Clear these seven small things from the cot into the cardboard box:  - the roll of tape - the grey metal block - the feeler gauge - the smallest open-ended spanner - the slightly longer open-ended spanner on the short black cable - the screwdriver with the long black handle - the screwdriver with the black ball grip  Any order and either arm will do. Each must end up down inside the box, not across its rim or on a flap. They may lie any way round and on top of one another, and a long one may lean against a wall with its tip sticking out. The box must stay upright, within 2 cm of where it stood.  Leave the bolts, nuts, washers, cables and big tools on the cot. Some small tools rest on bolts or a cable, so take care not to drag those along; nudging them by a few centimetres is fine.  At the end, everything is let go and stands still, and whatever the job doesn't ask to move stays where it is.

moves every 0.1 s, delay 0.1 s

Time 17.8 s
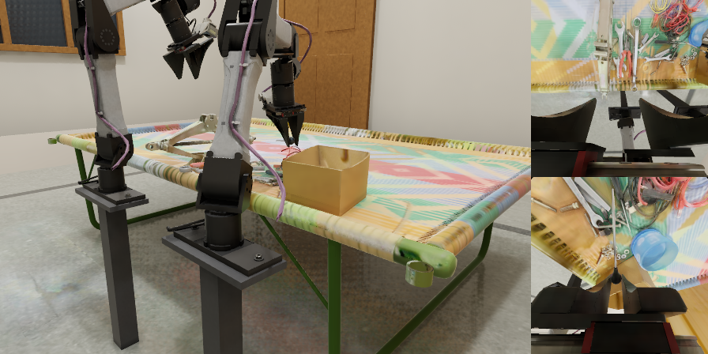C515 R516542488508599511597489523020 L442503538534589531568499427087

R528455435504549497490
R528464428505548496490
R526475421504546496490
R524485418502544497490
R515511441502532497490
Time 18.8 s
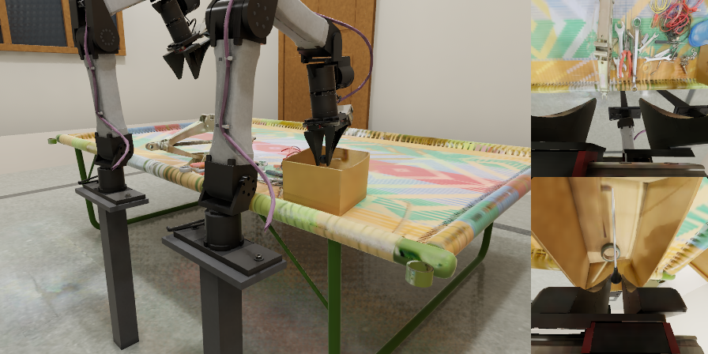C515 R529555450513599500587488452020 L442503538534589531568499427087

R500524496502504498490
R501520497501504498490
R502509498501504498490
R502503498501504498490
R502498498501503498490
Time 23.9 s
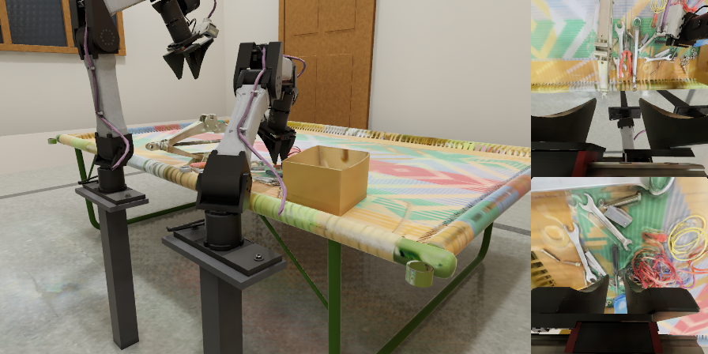C515 R506565523480595523575500566031 L442503538534589531568499427087

R491502502501496503500
R494502501500497502500
R497502500
R499502500
hold
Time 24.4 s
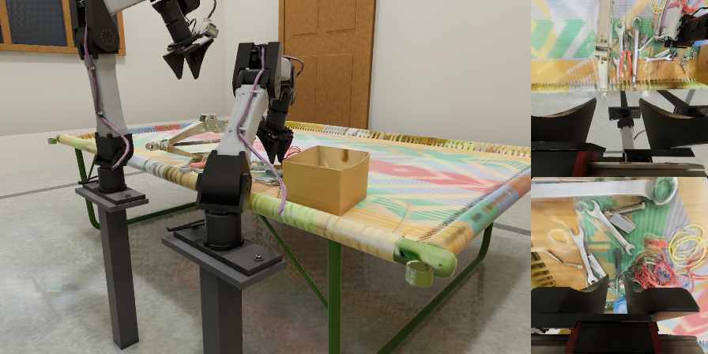C515 R504565524477594524573501568031 L442503538534589531568499427087

R499502499
R499502499
R499502499
R499502499
R499502499
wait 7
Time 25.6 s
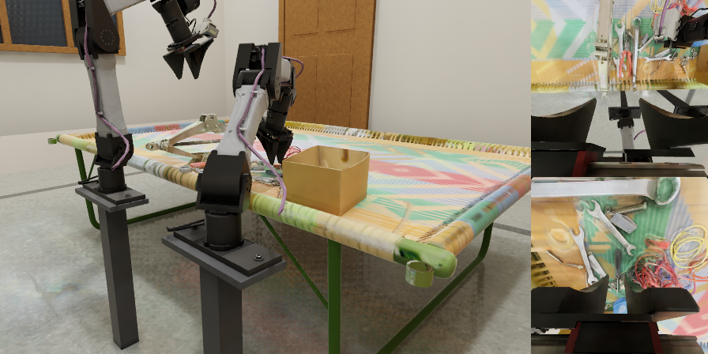C515 R503566524477595523573502568031 L442503538534589531568499427087

hold
R500508501
R500517501500501500500
R500522500
R499520498
R500516499
R501514499
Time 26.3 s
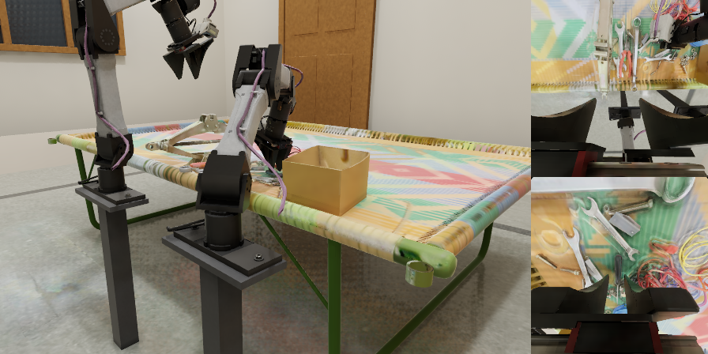C515 R502573524476594522572502569030 L442503538534589531568499427087

R503514498
R505514498
R506510497
R506509496
R506509496499503499500
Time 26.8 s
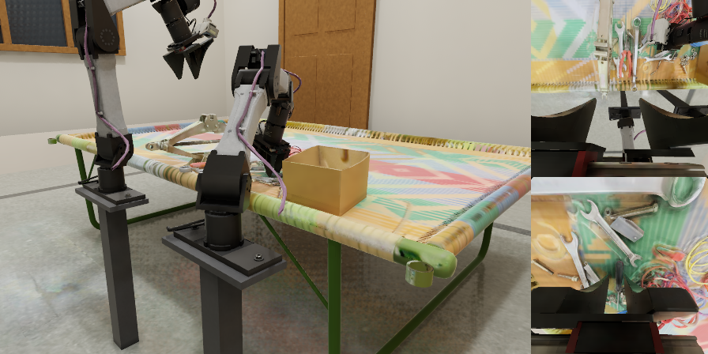C515 R502575525475594523572502569030 L442503538534589531568499427087

R506509496499503499500
R506509496498503499500
R506509495498503499500
R506509496498503499500
R506509496498502499500
R506509496498502499500
R506509496498503499500
R506509496498503499500
R506509496498503499500
R506509496498503499500
R506509496498503499470
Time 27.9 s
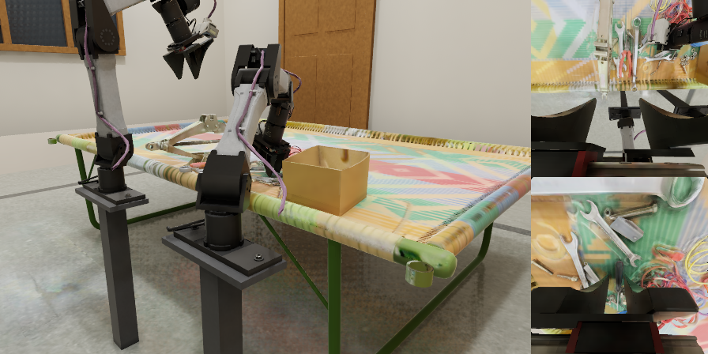C515 R502575525475594524572501569030 L442503538534589531568499427087

R505509496498502499470
R503509493497502500487
R503509493497502501488
R503509492497502501488
R503494495500502500490
R503479497504502499490
R503461499507503498490
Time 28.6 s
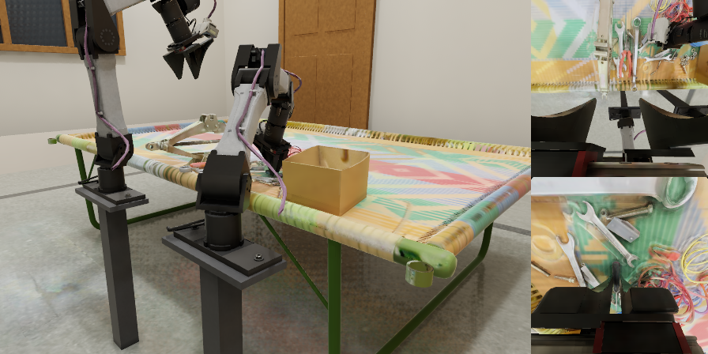C515 R502575526477594526572499569013 L442503538534589531568499427087

R505442501510504498490
R508419499510513497490
R511401495509522497490
R519392488508532496490
R525393480507538496490
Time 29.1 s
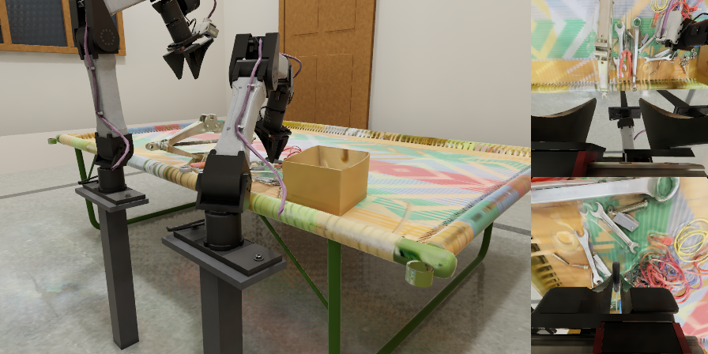C515 R502557521481594527581500559013 L442503538534589531568499427087

R535412462507539495490
R546430450508539495490
R552451435506536494490
R552466431506532494490
R550477429505528494490
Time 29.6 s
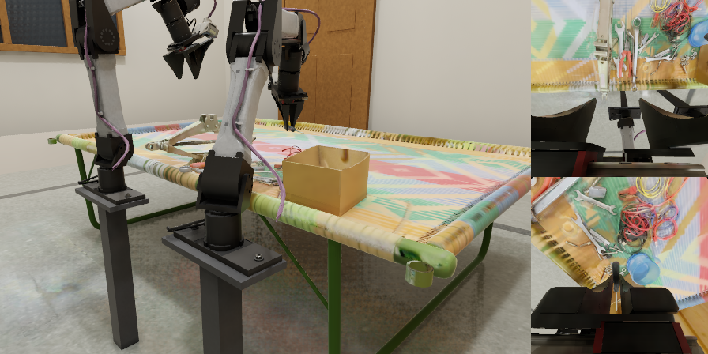C515 R517537501498594535598495519013 L442503538534589531568499427087

R548481428505526494490
R548483429505525493490
R547484429505524492490
R537502444504519493490
R527521458503514493490
